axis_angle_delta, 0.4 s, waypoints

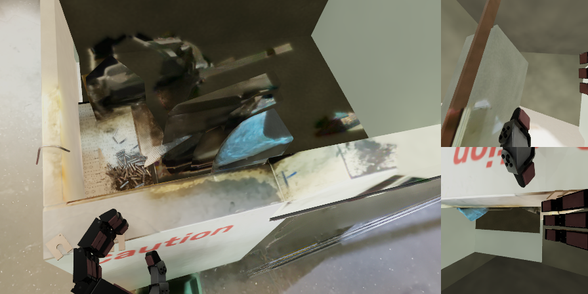R 447 -82 9, 60 16 -78, 72 32 62, 73, tips -29 89 164, -20 163 188, -18 189 166, -16 209 138. L 355 488 87, 79 1 -61, -61 -2 -79, 122, tips -34 -91 164, 69 -223 214, 64 -250 188, 61 -267 155. Camera 289 -115 700, 44 -25 -86, -26 -95 14

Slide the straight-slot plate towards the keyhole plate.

right position: -0.1 0.1 0.5; rotation: 0.16 0.97 -0.19 0.3; gripper: 7.2; index: 0.0 0.0 0.0; middle: 0.0 0.0 0.0; ring: 0.0 0.0 0.0
left thumb: 0.0 0.0 0.0; index: -0.1 0.0 0.0; middle: -0.1 0.0 0.0; ring: 0.0 0.0 0.0
